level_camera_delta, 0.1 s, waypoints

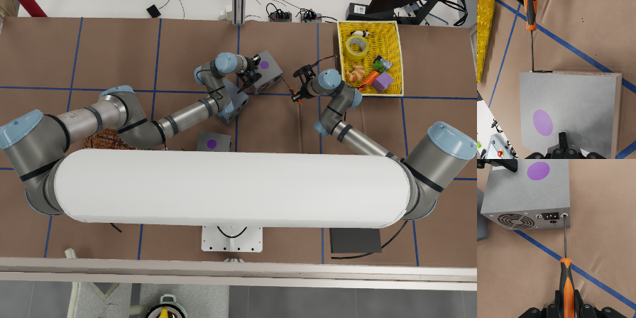R 286 1556 698, -24 95 18, 84 11 52, 23. L 93 1527 834, 43 82 39, -70 57 -43, 0. Camera 1627, 1 97 25, 100 -1 0

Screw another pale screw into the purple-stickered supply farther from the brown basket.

R494496496531499450477 L497507496499500501500
